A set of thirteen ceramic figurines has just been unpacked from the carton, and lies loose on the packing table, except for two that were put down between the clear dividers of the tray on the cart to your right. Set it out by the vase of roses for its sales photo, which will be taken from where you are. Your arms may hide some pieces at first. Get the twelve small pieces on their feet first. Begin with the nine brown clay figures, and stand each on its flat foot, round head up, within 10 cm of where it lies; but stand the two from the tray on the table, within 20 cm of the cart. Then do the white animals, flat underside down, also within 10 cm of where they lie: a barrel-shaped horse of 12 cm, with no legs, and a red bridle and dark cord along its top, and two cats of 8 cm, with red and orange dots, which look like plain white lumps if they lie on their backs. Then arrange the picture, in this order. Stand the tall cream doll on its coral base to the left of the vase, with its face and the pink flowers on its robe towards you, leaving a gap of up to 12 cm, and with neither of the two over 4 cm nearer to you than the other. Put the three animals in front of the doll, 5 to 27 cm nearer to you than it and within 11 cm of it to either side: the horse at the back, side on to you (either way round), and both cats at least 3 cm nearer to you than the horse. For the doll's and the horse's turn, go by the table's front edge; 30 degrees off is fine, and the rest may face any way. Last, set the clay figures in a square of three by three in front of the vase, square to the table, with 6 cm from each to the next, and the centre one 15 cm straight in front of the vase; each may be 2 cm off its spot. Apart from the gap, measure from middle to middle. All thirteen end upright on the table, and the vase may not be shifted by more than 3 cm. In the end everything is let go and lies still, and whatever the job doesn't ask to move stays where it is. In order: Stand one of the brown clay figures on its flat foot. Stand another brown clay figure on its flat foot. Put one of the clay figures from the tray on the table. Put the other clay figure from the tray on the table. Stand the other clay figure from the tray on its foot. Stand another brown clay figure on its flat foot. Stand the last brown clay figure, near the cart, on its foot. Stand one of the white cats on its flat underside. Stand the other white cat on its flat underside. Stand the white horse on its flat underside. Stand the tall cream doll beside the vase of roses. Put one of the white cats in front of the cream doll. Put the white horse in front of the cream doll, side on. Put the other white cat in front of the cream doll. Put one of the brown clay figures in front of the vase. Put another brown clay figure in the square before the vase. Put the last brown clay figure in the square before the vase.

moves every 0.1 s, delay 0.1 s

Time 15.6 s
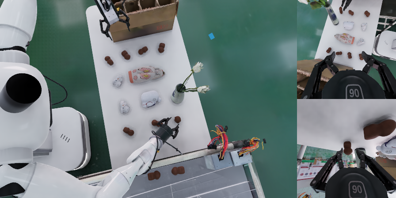C576 R538818298543574552423501563053e460712212 L465761400534584458412512453098e390670416

R480487489489485501500
R477490495491485501500
R476491498493484499500
R474495496494483499500
R474496495494483499500
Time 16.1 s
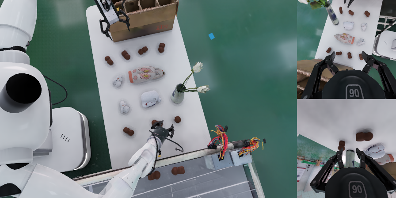C576 R526813296529581550407512536053e465702207 L465761400534584458412512453098e390670416

R473498496495483500500
R472498497495483499500
R473499495496484499500
R473499495496482499500
R473500494496483500500
